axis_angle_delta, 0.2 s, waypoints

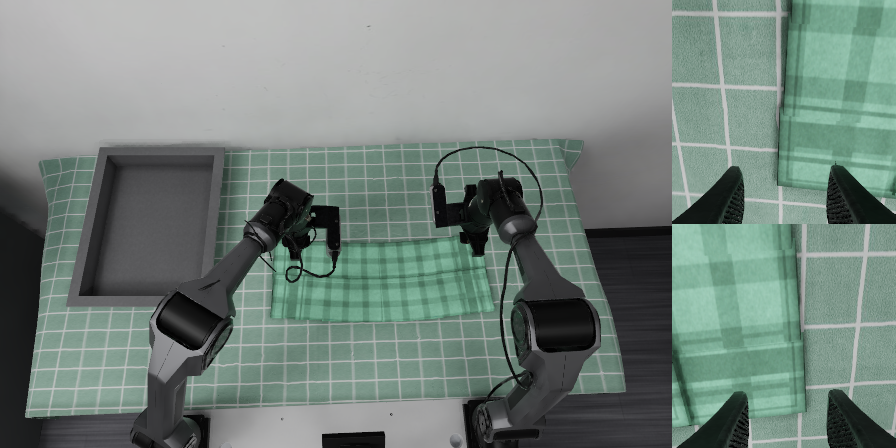R 377 -288 90, 11 -1 -99, 99 -1 11, 35. L 387 65 91, 14 1 -99, -99 2 -14, 35. Camera 13 3 1046, 38 -2 -93, -5 -100 0

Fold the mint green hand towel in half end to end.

right position: 0.3 1.7 -3.1; rotation: 0.00 0.67 0.74 3.3; gripper: 3.5
left position: 0.3 -1.6 -3.1; rotation: 0.04 0.82 -0.56 3.4; gripper: 3.5
